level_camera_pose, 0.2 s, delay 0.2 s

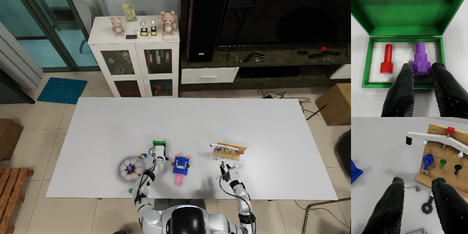R 279 1008 248, -26 38 89, 96 -1 29, 28. L -91 1153 388, 3 65 76, 100 0 -4, 18. Camera 1169, 0 87 49, 100 0 0
R570752312474538589596499529028 L477788347503565576600500496018

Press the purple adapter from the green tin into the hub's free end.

R570752312474538589596499529029 L478788348502565576600501496000
